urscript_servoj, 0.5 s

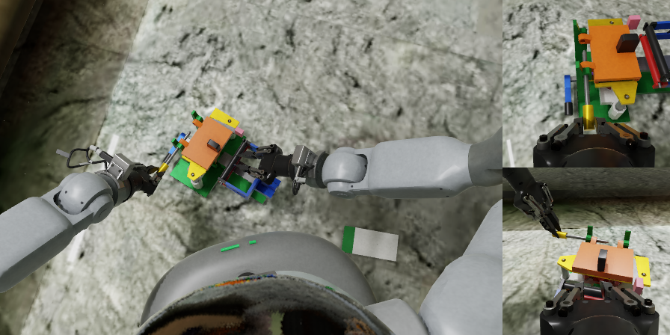R joints -1 41 -87 98 57 6 7, 397 -30 195, 40 70 -60, 87 -49 0, 23. L joints 12 -32 63 -97 -62 27 -3, 419 166 159, 32 -36 -87, -73 -68 1, 16. Camera 115 -5 1261, 24 -5 -97, -20 -98 0
servoj([-0.0195, 0.7102, -1.5112, 1.7028, 0.9875, 0.0977, 0.1172]) # right
rq_move(194) # right
servoj([0.2169, -0.5553, 1.1033, -1.6960, -1.0776, 0.4666, -0.0520]) # left
rq_move(213) # left

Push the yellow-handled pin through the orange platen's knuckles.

rq_move(193) # right
servoj([0.1988, -0.6010, 1.1001, -1.6675, -1.0925, 0.4853, -0.0592]) # left
rq_move(255) # left
